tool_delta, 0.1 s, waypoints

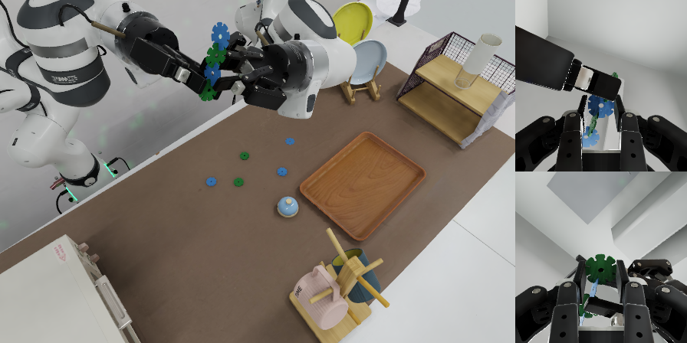R -73 319 352, 69 -6 -72, 53 71 46, 32. L -58 302 359, -66 -44 -61, 54 28 -79, 32. Camera 957, 0 83 55, 100 1 0

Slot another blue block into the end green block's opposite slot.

R500500500500500500468 L500500500500500500473
